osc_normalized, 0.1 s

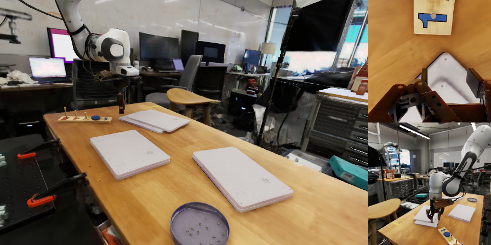R 523 283 52, 1 0 -100, 52 86 0, 52. Camera 107 -541 333, 67 66 -34, 72 -69 8

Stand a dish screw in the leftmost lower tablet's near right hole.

[0.022, -0.017, -0.015, 0.000, 0.000, 0.000, -0.24]
